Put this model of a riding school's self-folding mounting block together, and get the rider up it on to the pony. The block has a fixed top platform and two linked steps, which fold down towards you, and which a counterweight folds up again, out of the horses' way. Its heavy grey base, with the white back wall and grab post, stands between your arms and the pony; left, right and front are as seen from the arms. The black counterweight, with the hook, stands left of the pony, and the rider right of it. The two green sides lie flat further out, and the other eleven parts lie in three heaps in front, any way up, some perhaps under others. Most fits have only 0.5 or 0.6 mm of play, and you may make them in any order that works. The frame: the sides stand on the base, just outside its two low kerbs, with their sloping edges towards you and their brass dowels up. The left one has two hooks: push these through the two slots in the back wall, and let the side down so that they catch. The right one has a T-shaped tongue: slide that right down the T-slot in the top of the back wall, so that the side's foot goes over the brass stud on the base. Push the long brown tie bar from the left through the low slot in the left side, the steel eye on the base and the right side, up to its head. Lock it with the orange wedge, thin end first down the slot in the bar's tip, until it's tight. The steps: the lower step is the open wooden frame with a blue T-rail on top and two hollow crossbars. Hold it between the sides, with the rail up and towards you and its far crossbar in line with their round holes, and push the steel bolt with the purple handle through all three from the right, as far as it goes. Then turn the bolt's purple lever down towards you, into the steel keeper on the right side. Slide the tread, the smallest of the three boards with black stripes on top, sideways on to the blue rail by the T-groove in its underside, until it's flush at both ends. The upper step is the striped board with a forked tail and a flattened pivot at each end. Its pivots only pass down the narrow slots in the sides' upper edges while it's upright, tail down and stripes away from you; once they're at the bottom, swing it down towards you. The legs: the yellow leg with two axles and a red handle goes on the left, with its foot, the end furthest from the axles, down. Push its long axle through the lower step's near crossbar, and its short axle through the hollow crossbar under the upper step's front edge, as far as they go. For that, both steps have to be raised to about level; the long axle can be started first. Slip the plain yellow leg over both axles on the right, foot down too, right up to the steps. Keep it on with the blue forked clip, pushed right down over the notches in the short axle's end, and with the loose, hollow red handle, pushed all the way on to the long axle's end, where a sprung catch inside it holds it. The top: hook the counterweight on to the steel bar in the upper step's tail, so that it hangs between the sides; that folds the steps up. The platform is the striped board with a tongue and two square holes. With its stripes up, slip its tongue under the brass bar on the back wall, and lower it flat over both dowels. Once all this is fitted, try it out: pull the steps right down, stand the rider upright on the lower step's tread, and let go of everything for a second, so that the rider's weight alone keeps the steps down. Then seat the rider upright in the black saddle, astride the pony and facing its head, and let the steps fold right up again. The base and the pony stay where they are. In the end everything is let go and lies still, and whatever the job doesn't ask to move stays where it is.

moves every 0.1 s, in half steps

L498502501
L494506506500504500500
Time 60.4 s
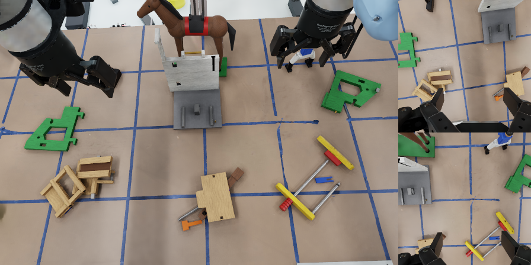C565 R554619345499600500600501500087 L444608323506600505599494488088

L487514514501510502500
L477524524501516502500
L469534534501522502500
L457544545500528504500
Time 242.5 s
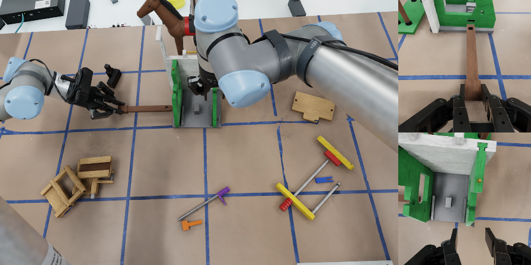C565 R507656350499600509600500508044 L429688360571571499501498400026

R500494500 L505502504
L505502504
L507502505
L507502505500504500490
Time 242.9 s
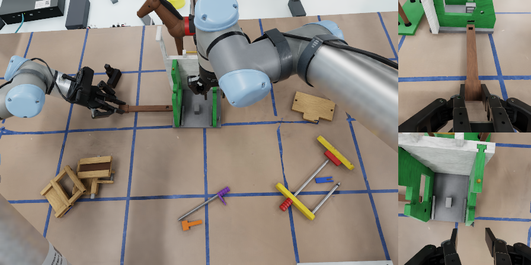C565 R507655350499600509600500508044 L430688361571571499500498400026

L507502505
L505500504
L504500502
hold
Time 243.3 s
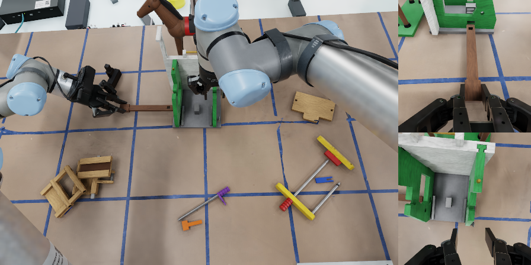C565 R507655350499600509600500508044 L431688362571571498498498400026

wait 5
L502500499
L504500500
L506500499
L508500498
L508500498
L508500498
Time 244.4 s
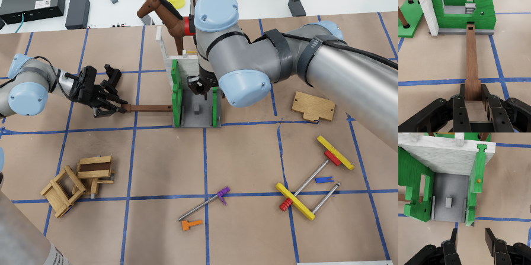C565 R506655350499600509600500508044 L432688362571571497498498400026

L508500498
L506498499
L504498500
hold
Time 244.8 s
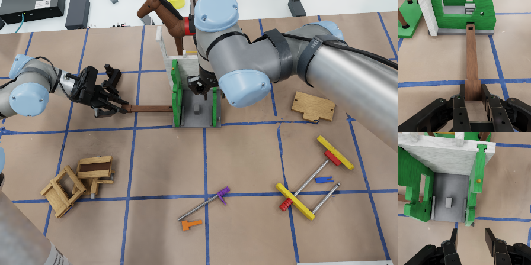C565 R506655350499600509600500508044 L433688361571571497498498400026

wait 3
L503498501
L504498500
L504500500
L504500500
L504500500
L504500500
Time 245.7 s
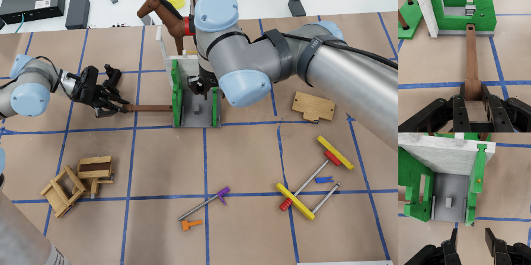C565 R507655350499600509600500508044 L433688361571571498498498400026

L504500500
L504500500
L504500500
L504500500
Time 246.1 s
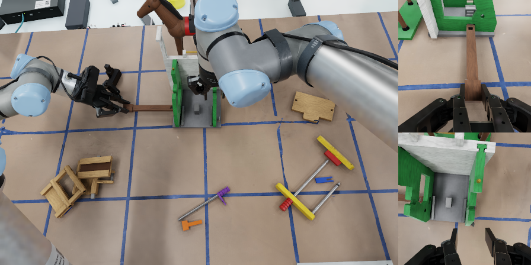C565 R507655350499600509600500508044 L434688361571571498498498400026

hold
L503502498
L502502499
L502500499
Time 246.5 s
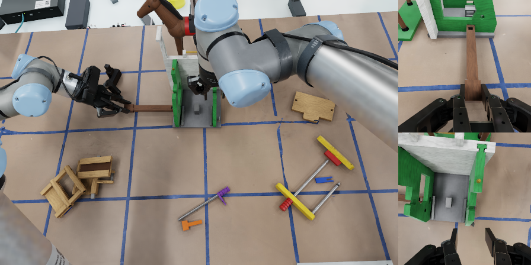C565 R507655350499600509600500508044 L435688361571571498498498400026

L503500501
hold
L503500501
hold
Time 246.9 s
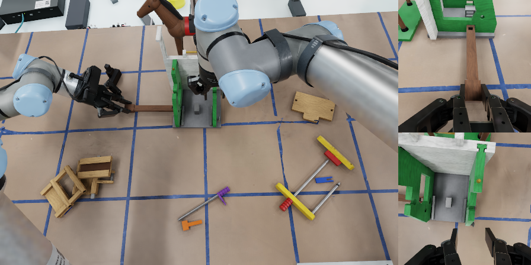C565 R507655350499600509600500508044 L435688361571571497498498400026

L503500501
hold
L503500501
L503500501
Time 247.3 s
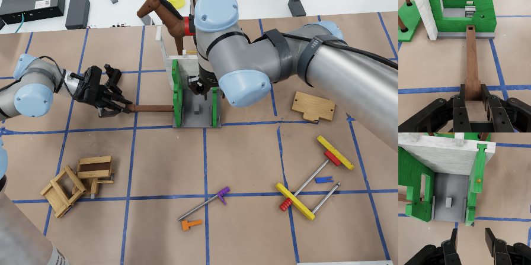C565 R507655350499600509600500508044 L436688361571571497498498400026

L503500501
L504500500
hold
hold
hold
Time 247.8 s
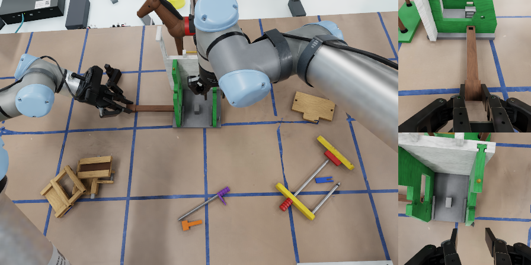C565 R507655350499600509600500508044 L437688361571571498498498400026

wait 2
L502500499
L504500500
L507500501
L510500501
L509500500
L509500500
L509500500
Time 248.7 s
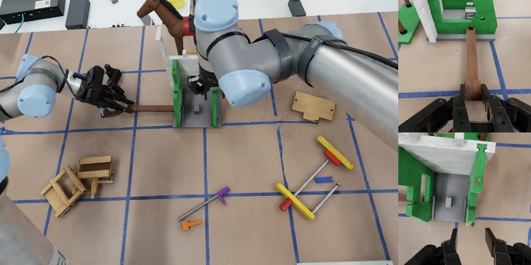C565 R507655350499600509600500508044 L438688361571571498498498400026

L509500500
L509500500
L509500500
L509500500
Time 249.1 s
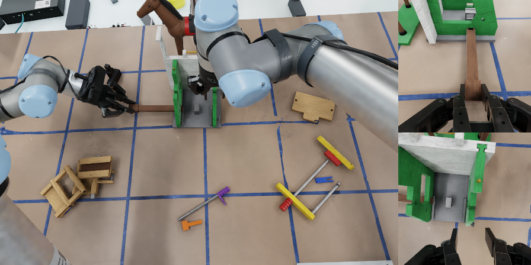C565 R507655350499600509600500508044 L439688361571571498498498400026

L507500501
L507500501
L507500501
L507500501
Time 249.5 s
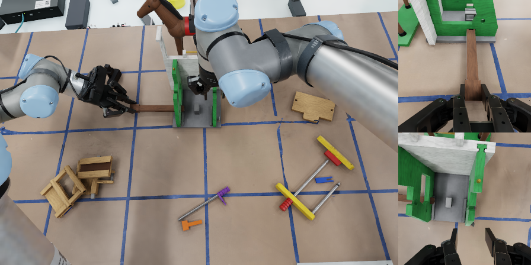C565 R507655350499600509600500508044 L440688361571571497498498400026

L506500499
L506500499
L507500501
L507500501
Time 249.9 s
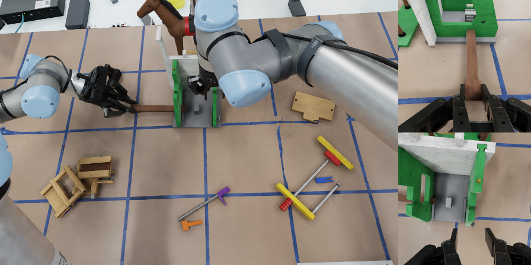C565 R507655350499600509600500508044 L440688361571571498498498400026

L507500501
L504500500
hold
hold
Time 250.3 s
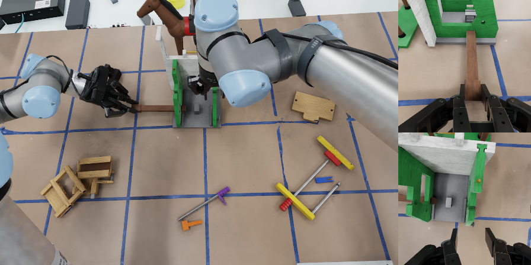C565 R507655350499600509600500508044 L441688361571571498498498400026

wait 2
L502500499
L504500500
L509500500
L512500500
L511500499
L512500500
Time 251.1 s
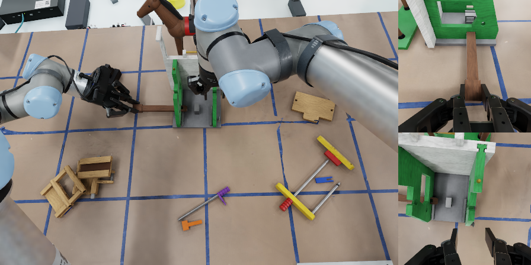C565 R507655350499600509600500508044 L442688361571571498498498400026

L512500500
L512500500
L511500499
L511500499
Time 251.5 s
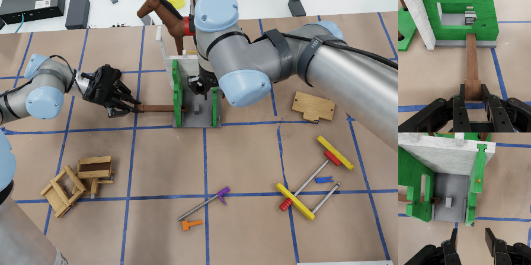C565 R506655350499600509600500508044 L444688361571571498498498400026

L509500500
L509500500
L509500500
L509500500
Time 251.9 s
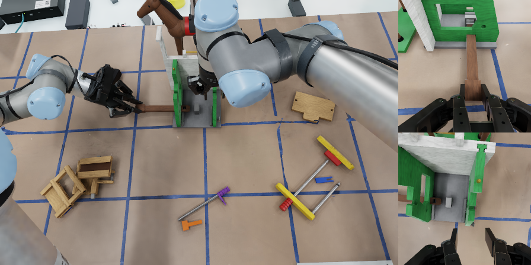C565 R506655350499600509600500508044 L445688361571571498498498400026

L509500500
L507500501
L507500501
L507500501
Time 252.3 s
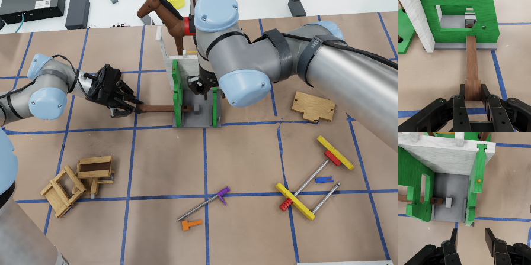C565 R506655350499600509600500508044 L446688361571571498498498400026

L507500501
L507500501
L509500500
L507500501
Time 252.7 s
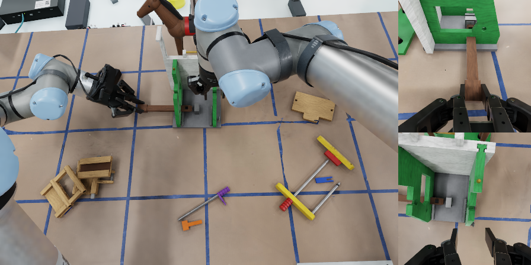C565 R506655350499600509600500508044 L447688361571571498498498400026

L504500500
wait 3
L502500499
L504500500
L506500499
L506500499
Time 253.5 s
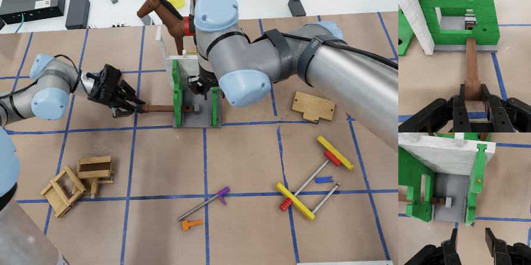C565 R506655350499600509600500508044 L447688361571571497498498400026

L507500501
L507500501
L509500500
L509500500
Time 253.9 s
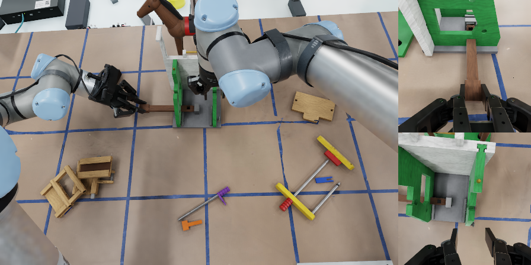C565 R506655350499600509600500508044 L448688361571571498498498400026

L509500500
L509500500
L507500501
L507500501
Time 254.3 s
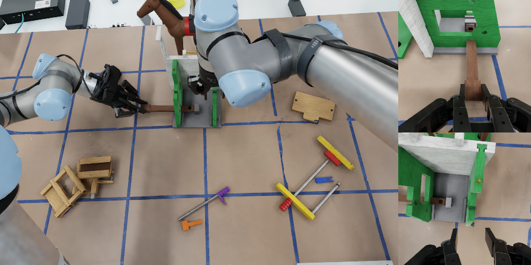C565 R506655350499600509600500508044 L449688361571571498498498400026

L507500501
L509500500
L509500500
L509500500
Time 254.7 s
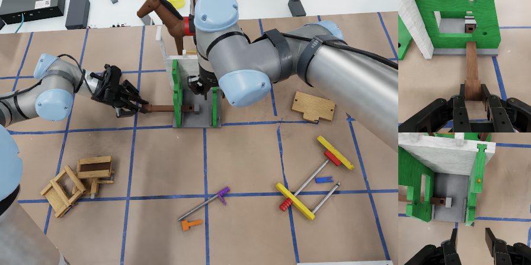C565 R506655350499600509600500508044 L450688361571571498498498400026

L506500499
L504500500
hold
hold
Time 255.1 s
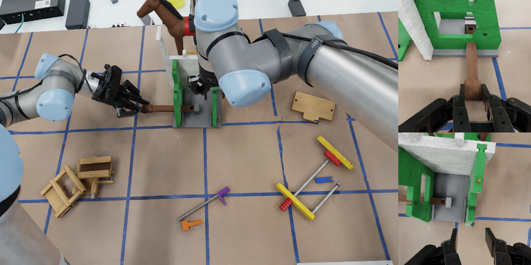C565 R506655350499600509600500508044 L451688361571571498498498400026

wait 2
L504500500
L509500500
L512500500
L513500499
L512500500
L512500500
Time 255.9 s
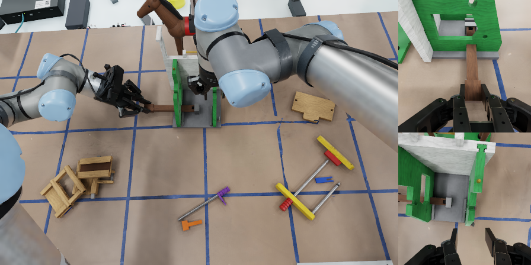C565 R506655350499600509600500508044 L452687361571571498498498400026

L511500499
L511500499
L511500499
L511502499
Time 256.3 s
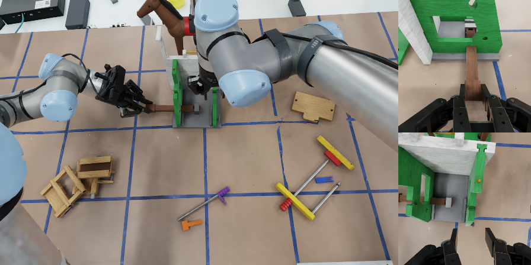C565 R506655350499600509600500508044 L454687360571571498498498400026

L511502499
L509502500
L509502500
L509500500
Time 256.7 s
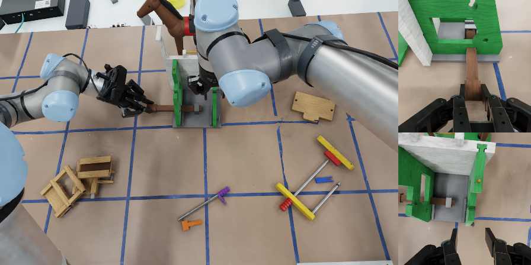C565 R506655350499600509600500508044 L455687360571571498498498400026

L509502500
L509502500
L509502500
L509502500
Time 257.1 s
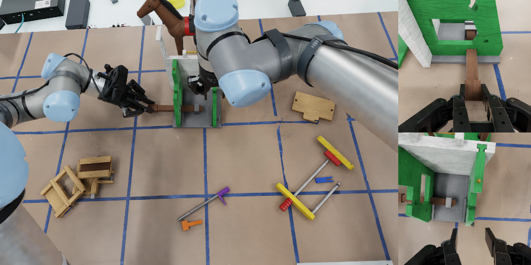C565 R506655350499600509600500508044 L455687360570571498498498400026

L509502500
L509502500
L509502500
L509502500
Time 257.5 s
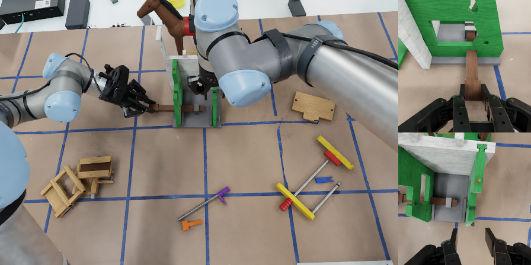C565 R506655350499600509600500508044 L456687360570571498498498400026

L506502499
L504502500
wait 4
L502502499
L502504499502500499490
L505504497
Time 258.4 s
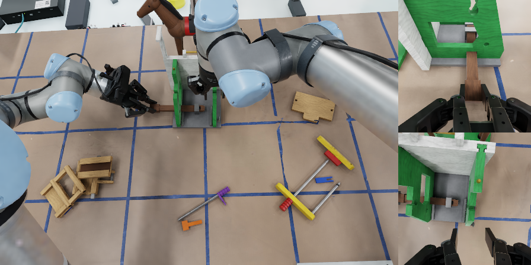C565 R506655350499600509600500508044 L457688360571571498498499400026

L508504498
L512502498
L514502497
L515500498
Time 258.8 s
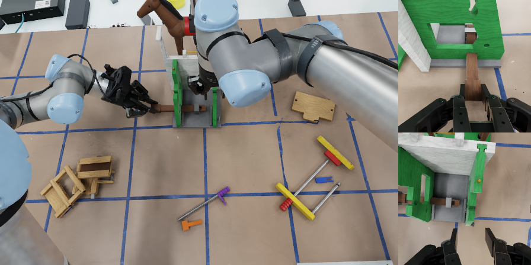C565 R506655350499600509600500508044 L458688360571571498498499400026

L515500498
L513500499
L512500498
L511500499
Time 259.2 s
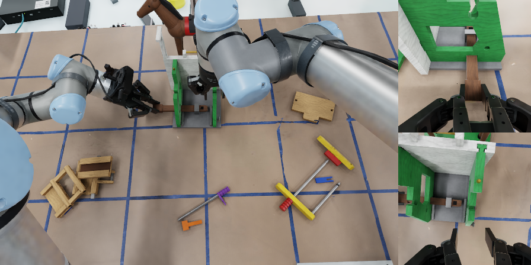C565 R506655350499600509600500508044 L460688360571571498498499400026

L511500499
L511500499
L511500499
L509500500
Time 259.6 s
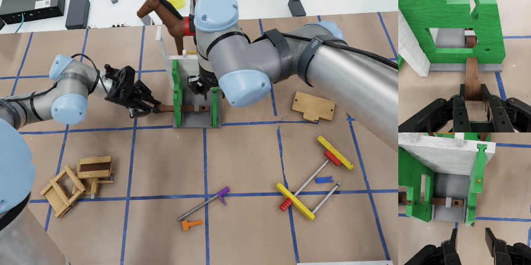C565 R506655350499600509600500508044 L461688360571571498498499400026

L508500498
L508500498
L508500498
L509500500
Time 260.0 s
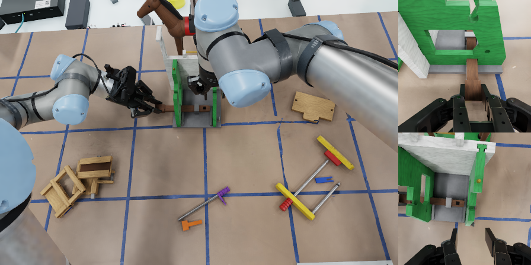C565 R506655350499600509600500508044 L462688360571571498498499400026

L509500500
L509500500
L506500499
L504500500
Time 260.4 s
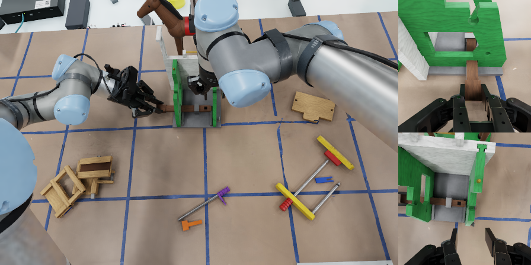C565 R506655350499600509600500508044 L463688360571570498498499400026

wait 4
L502500499
L504500500
L506500499
L507500501
L509500500
L509500500
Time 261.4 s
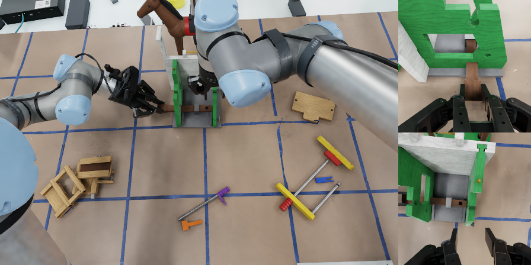C565 R506655350499600509600500508044 L464688360571571498498499400026

L509500500
L507500501
L507500501
L507500501
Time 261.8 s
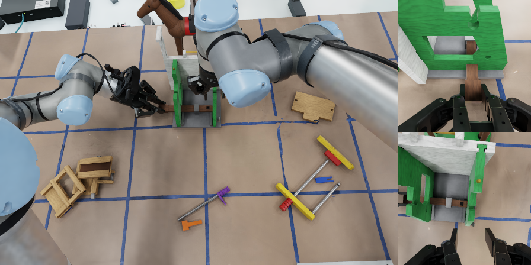C565 R506655350499600509600500508044 L465688360571570498498499400026

L507500501
L507500501
L507500501
L506498499
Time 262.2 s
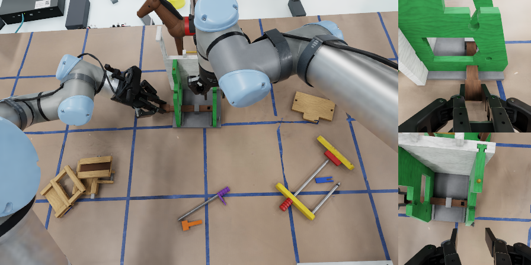C565 R506655350499600509600500508044 L465688360571570498498499400026

L506498499
L506498499
L507500501
L507500501
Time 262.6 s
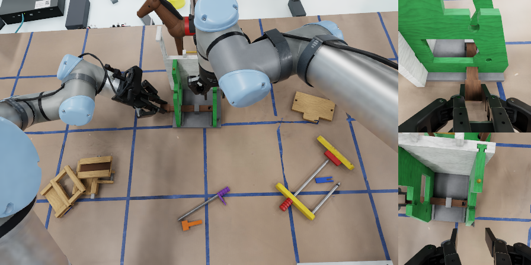C565 R506655350499600509600500508044 L466688360571571498498499400026

L504500500
L504500500
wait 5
L503500501
L506500499
L509500500
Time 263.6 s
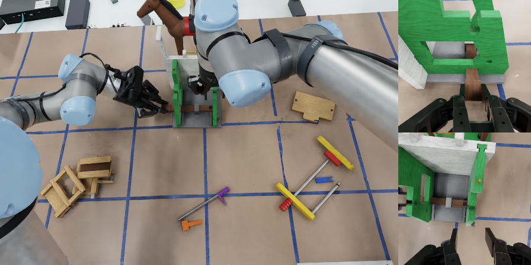C565 R506655350499600509600500508044 L467688360571571498498499400026

L513500499
L513500499
L515500498
L513500499
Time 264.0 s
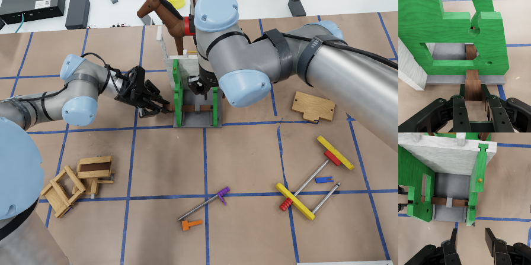C565 R506655350499600509600500508044 L468688360571571498498499400026

L513500499
L513500499
L512500498
L509500500
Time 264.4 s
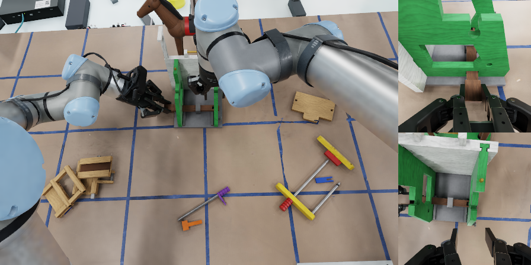C565 R506655350499600509600500508044 L470688360571571498498499400026

L509500500
L509500500
L509500500
L509498500
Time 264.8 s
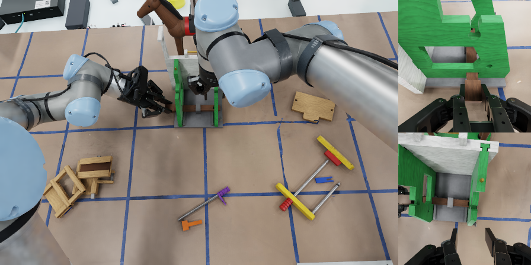C565 R506655350499600509600500508044 L470688360571571498498499400026

L509498500
L509498500
L509498500
L509500500
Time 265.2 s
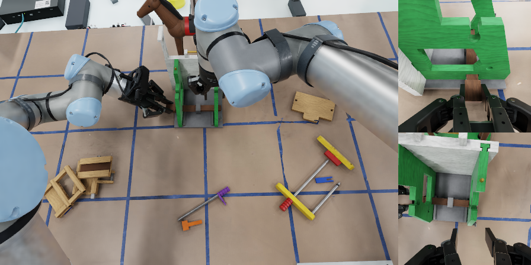C565 R506655350499600509600500508044 L471688360571571498498499400026

L507500501
L507500501
L507500501
L506500499
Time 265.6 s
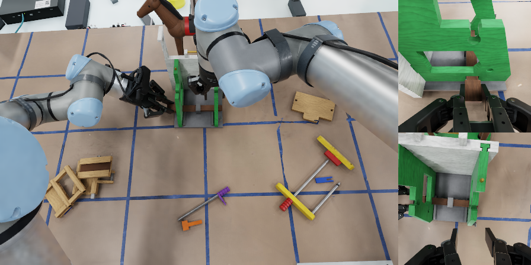C565 R506655350499600509600500508044 L472688360571570498498499400026

L504500500
L503498501
hold
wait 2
L501500502500500500514
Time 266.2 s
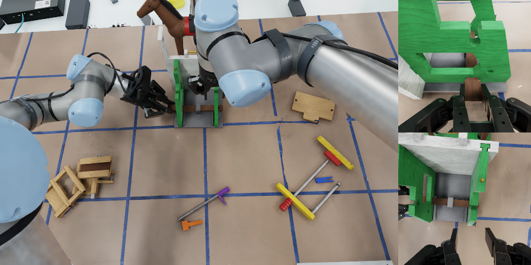C565 R506655350499600509600500508044 L473688360571570498498499400026

L500500500500500500509
L500500500500500500509
L500500500500500500509
L500500500500500500506
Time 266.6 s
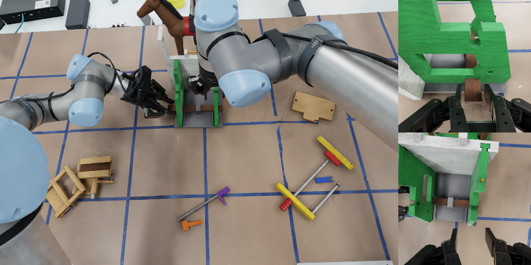C565 R506655350499600509600500508044 L473688360571570498498499400036

hold
hold
hold
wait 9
L498500501500500500465
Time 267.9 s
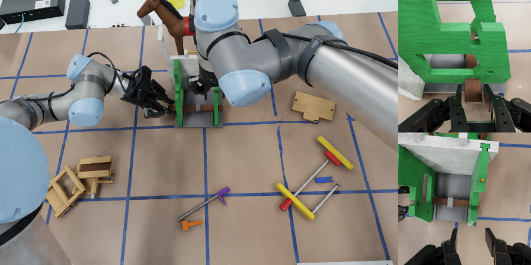C565 R506655350499600509600500508044 L473688360571570498498499400035

L498500501500500500465
L500500500500500500465
hold
L500500500500500500474
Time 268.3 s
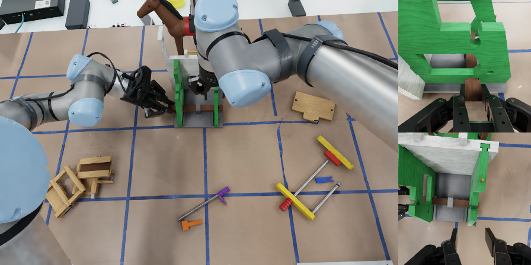C565 R506655350499600509600500508044 L473688360571570498498499400026

L500500500500500500474
L500500500500500500474
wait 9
L503500501
hold
hold
L504500500
L504500500
L506500499
L504500500
L504500500
L504500500
